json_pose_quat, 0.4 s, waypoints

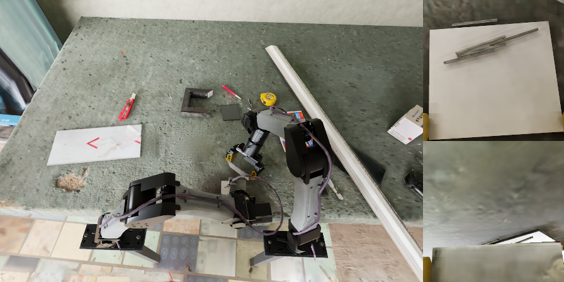R 253 -130 36, -47 32 -82, -62 -78 5, 90. L 142 -101 13, 58 -3 -82, -6 -100 0, 90. Camera -125 -12 835, 53 0 -84, 3 -100 2
{"right": {"position": [0.253, -0.130, 0.036], "rotation": [0.077, -0.899, 0.323, 0.286], "gripper": 0.090}, "left": {"position": [0.142, -0.101, 0.013], "rotation": [0.007, 0.952, -0.029, 0.304], "gripper": 0.090}}

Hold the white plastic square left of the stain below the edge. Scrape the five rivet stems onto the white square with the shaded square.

{"right": {"position": [0.257, -0.128, 0.041], "rotation": [0.087, -0.898, 0.326, 0.283], "gripper": 0.075}, "left": {"position": [0.140, -0.101, 0.009], "rotation": [0.008, 0.955, -0.033, 0.296], "gripper": 0.076}}
